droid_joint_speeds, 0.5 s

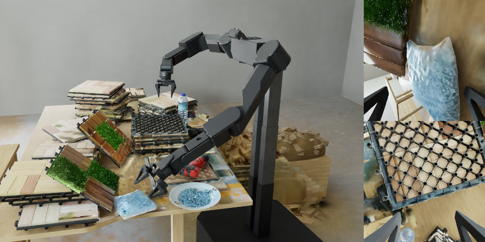R joints -54 80 75 -96 -63 42 39, 342 -378 249, 19 37 -91, 88 -47 0, 72. L joints 46 -19 -63 28 -23 -3 -8, 653 294 50, 82 4 -57, -57 -4 -82, 99. Camera 984 1687 878, -32 -88 -34, -94 34 0

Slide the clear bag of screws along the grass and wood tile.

[0.00, 0.00, 0.00, 0.00, 0.00, 0.00, 0.00, 0.28, 0.05, 0.02, -0.01, -0.08, 0.02, -0.10, 0.05, 0.00]
